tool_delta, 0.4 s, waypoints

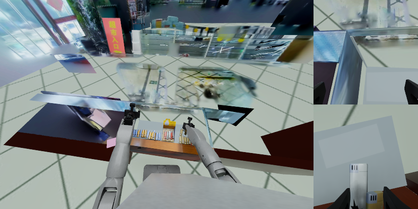R 331 960 375, 15 90 40, 94 -1 -34, 37. L -229 726 439, -8 61 79, 99 17 -3, 89. Base. Camera 1003, -1 81 58, 100 1 0

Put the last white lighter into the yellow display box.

R494495512500499502502 L500500500500500500500 B500500500
